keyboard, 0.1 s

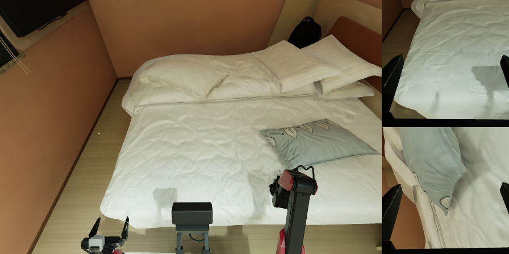R 519 892 435, 74 33 59, -25 94 -22, 105. L -339 758 188, -1 8 100, 100 7 1, 106. Camera 1019, -2 74 67, 100 3 0

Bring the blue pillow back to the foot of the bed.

R> f3
